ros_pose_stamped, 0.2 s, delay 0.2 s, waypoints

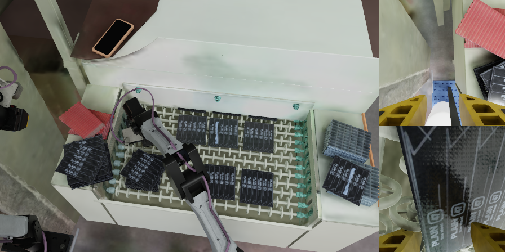R 445 34 127, 39 3 -92, 84 40 37, 45. L 273 361 418, 44 1 -90, 0 -100 -1, 29. Camera -147 -201 1213, 51 8 -86, 15 -99 0
right_pose: {position: {x: 0.4454, y: 0.0341, z: 0.1273}, orientation: {x: 0.532, y: 0.823, z: 0.121, w: 0.158}}
right_gripper: {position: 0.0449}
left_pose: {position: {x: 0.2733, y: 0.3607, z: 0.4176}, orientation: {x: -0.974, y: -0.001, z: -0.228, w: 0.005}}
left_gripper: {position: 0.0292}

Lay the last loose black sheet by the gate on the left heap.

right_pose: {position: {x: 0.4547, y: 0.0320, z: 0.1417}, orientation: {x: 0.534, y: 0.805, z: 0.165, w: 0.200}}
right_gripper: {position: 0.0000}
left_pose: {position: {x: 0.2738, y: 0.3599, z: 0.4182}, orientation: {x: -0.974, y: 0.000, z: -0.229, w: 0.003}}
left_gripper: {position: 0.0296}
